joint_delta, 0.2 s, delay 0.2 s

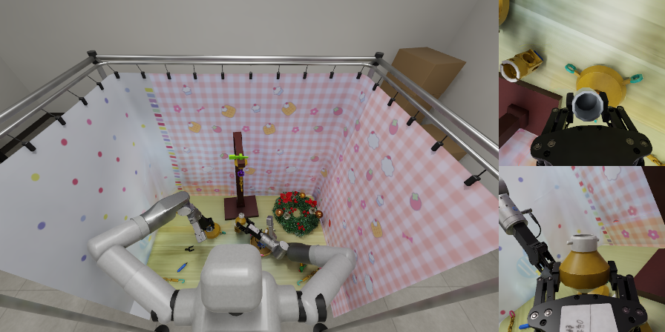R joints 61 47 -113 -100 99 -48 21, 417 6 167, 53 82 23, 79 -37 -49, 57. L joints -118 54 128 -103 -9 -32 -54, 390 182 143, 1 -35 -94, -34 88 -33, 31. Camera -113 -31 1173, 69 0 -72, 0 -100 1

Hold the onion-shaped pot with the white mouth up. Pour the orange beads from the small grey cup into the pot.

R500500500500500500500488 L555463522565431468433488
